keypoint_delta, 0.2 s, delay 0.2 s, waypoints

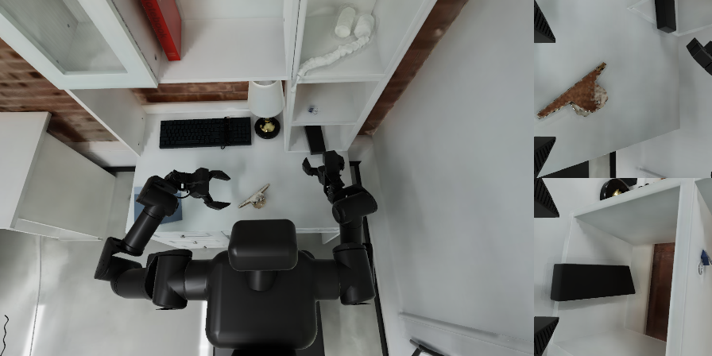R 207 1043 490, -13 58 80, 98 -3 18, 108. L -162 1071 339, 74 67 6, 5 3 -100, 101. Camera 1154, -1 94 35, 100 1 0

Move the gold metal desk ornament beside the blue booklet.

L555500525453505452528507435
